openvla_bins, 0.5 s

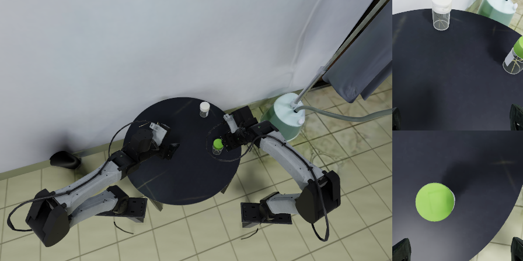R 151 37 911, -24 13 96, 87 -41 27, 79. L -115 41 900, 55 -28 79, 79 48 -38, 87. Camera 962, 2 -50 -87

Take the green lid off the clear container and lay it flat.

111 135 140 126 123 119 203 176 150 154 155 156 147 226
